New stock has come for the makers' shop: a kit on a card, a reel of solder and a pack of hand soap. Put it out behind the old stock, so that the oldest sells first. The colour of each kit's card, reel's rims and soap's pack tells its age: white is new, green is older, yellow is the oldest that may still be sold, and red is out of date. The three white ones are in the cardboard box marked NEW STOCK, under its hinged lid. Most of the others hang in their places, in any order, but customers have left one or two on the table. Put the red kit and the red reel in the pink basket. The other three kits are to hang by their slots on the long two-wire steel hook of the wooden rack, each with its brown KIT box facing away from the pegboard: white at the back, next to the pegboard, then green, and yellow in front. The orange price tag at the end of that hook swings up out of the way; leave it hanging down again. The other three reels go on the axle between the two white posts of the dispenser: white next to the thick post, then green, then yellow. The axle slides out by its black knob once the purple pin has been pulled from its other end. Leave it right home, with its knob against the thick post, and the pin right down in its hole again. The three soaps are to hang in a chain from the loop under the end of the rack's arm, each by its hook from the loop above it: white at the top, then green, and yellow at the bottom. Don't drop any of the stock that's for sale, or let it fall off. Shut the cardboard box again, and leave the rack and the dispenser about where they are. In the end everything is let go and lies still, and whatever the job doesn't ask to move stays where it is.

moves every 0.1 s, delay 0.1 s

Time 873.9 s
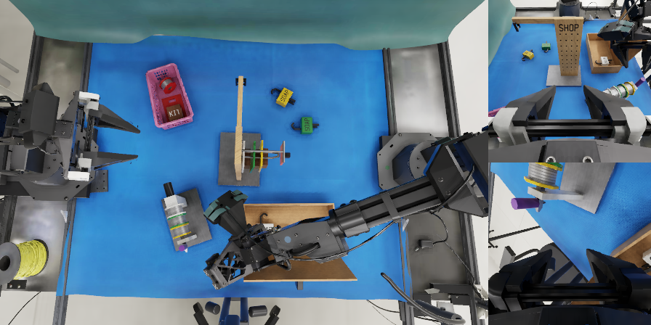C579 R486667226451586484572550549052 L448630282590544496496499400042

R519498511504515489500
R521495510504515489500
R523493512503515490500
R524493514503515490500
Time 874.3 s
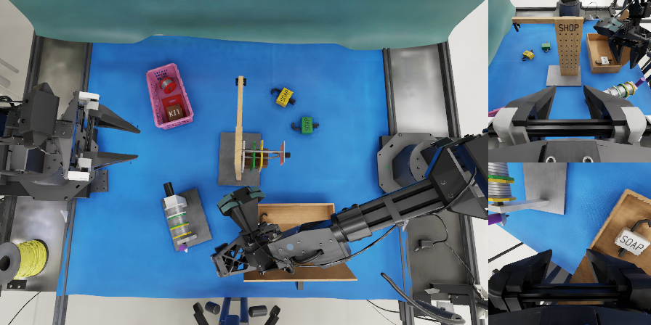C579 R494670231465594498588534534052 L448630282590544496496499400042

R525497515501515489500
R528504514501514488500
R519501510500510492500
R517503508499509492500
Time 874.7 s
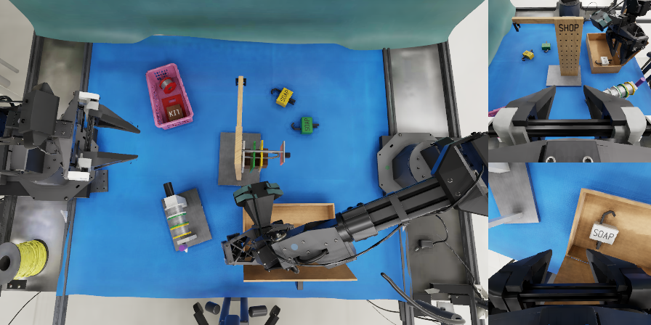C579 R502672235477597504596521520052 L448630282590544496496499400042

R516504508498509492500
R516505510498509492500
R512503508499507494500
R510502506499506495500
